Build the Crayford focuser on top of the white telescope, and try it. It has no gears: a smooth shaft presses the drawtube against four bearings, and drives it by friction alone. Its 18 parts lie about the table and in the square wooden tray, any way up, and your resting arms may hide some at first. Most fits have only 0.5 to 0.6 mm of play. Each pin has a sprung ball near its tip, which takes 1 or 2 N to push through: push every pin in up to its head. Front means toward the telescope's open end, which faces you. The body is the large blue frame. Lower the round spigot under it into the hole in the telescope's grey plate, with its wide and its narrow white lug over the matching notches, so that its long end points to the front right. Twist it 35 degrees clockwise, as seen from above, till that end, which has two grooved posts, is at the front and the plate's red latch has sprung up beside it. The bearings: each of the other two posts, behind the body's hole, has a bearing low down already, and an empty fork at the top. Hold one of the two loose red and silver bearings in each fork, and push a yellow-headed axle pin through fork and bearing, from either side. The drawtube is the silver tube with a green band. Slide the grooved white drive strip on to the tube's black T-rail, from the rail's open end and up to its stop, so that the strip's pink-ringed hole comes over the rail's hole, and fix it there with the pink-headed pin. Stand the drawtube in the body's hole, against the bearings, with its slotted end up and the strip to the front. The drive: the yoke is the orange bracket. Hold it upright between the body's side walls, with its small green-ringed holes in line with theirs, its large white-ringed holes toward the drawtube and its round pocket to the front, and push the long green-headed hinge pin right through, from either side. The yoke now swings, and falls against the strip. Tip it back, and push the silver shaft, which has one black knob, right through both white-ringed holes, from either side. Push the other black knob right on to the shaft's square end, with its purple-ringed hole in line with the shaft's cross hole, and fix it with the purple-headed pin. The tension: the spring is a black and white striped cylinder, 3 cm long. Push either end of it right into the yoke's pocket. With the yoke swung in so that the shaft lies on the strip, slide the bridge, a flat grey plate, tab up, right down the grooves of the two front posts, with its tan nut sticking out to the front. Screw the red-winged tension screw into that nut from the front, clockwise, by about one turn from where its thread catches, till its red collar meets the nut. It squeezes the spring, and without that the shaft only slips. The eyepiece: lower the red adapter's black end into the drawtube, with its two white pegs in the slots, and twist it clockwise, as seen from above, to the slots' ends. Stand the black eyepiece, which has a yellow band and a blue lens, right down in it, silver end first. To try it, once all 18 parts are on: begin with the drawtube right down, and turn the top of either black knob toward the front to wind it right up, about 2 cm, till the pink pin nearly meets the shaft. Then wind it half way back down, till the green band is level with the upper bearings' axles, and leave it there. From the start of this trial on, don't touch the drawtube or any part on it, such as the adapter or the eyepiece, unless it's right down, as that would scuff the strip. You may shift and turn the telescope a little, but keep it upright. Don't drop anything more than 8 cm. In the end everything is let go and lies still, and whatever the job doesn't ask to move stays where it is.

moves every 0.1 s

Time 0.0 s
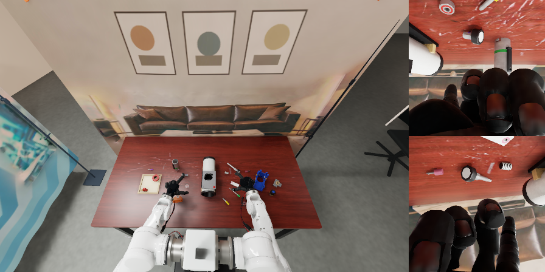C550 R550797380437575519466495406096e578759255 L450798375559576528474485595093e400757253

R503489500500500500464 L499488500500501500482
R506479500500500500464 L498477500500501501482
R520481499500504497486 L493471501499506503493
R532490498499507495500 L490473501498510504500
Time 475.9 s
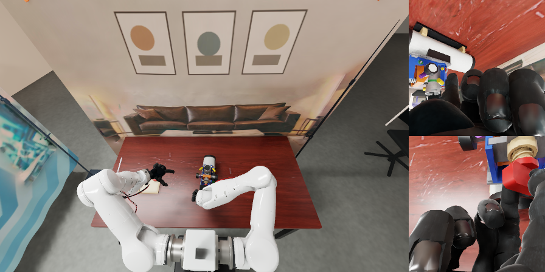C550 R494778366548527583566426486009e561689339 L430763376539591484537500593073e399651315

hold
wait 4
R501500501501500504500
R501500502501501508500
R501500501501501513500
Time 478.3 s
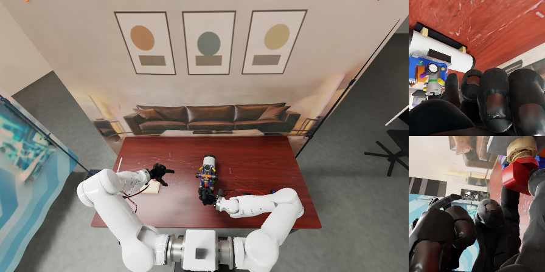C550 R493777367497546589593535485009e593713319 L430763376539591484537500593073e399651315

R499502499500500519500e501527489
R499502500500500519500
R499501500501500520500
R499501500501500520500
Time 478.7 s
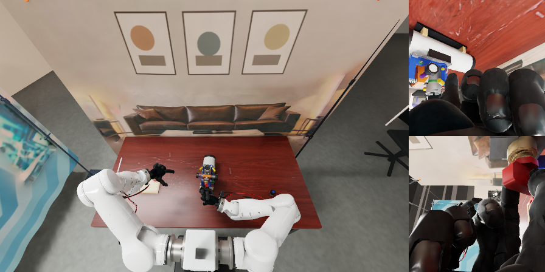C550 R492777367484541590579560487009e592724315 L430763376539591484537500593073e399651315

R499502500501500519500e497537480
R498502500501500519500e502556453
R500501500500501520500
R502500501500502521500
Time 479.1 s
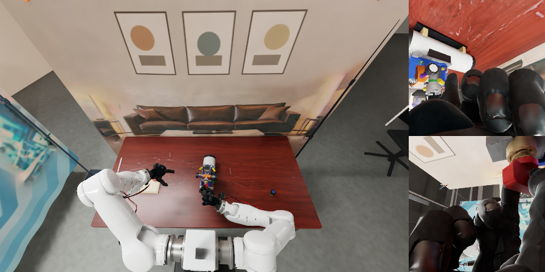C550 R491777367472532590561579491008e589742300 L430763376539591484537500593073e399651315

R502500501500502521500
R502499501500502521500
R502499502500502521500
R502499503500503519500
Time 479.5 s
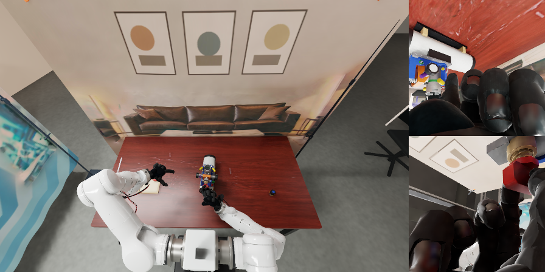C550 R491776367465522591536593492008e577759284 L430763376539591484537500593073e399651315

R501499503501502516500e464520483
R501499502501501513500
R502499502500502511500
R501499502500501506500
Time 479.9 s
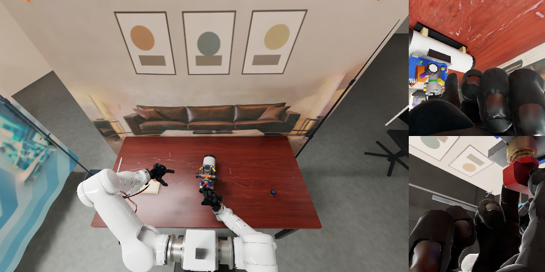C550 R491776368463515592521598493008e567764280 L430763376539591484537500593073e399651315

Re490504493
Re493503494
hold
hold
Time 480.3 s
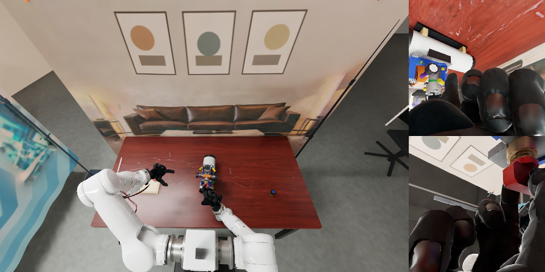C550 R491776368462514592520598493008e565765279 L430763376539591484537500593073e399651315

hold
hold
R501499500500501501521
R501499500500501501521
R500499500500500500511
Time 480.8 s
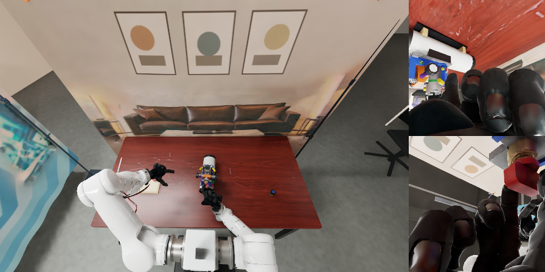C550 R492776368463514592519598492021e565765279 L430763376539591484537500593073e399651315

hold
hold
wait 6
R499500493
R499500486500499500500
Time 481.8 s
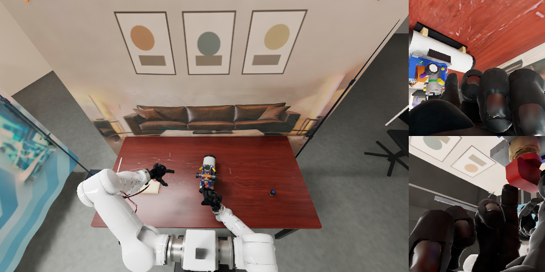C550 R491776367463514592519598493022e565765277 L430763376539591484537500593073e399651315

R500500478
R503498474e499502468
R517489479e507499463
R534480488
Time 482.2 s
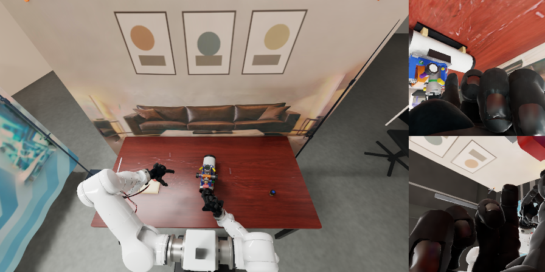C550 R495773358461514591520598493022e568765267 L430763376539591484537500593073e399651315

R544473495
R545470496
R547469499e526484476
R547469499e522484475
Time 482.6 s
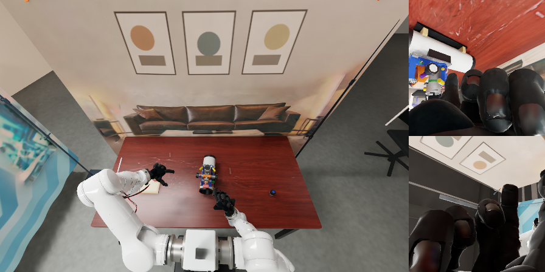C550 R512761357461515591519598493022e581758260 L430763376539591484537500593073e399651315

R549470501
R549470502
R547470502
R546470502
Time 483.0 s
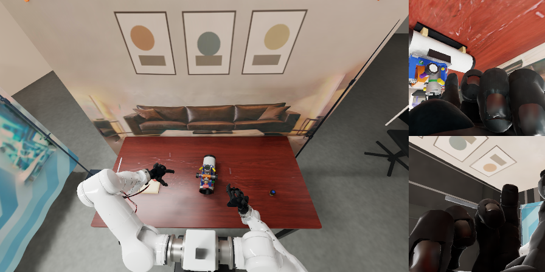C550 R531749357462514591519598493022e591749254 L430763376539591484537500593073e399651315

R544471502e519478489
R541473502e515481489
R535478502
R529482502
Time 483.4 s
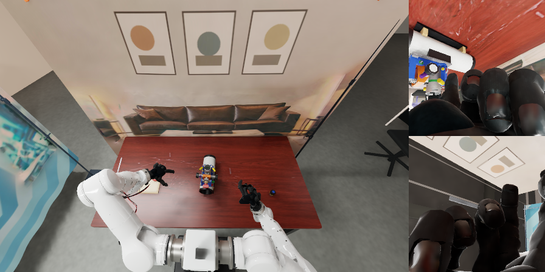C550 R546739358462514591519598493022e598742251 L430763376539591484537500593073e399651315

R516491501
R506497500
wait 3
Re500500500
R501498501e500500501
R502495503501501502500e501500503
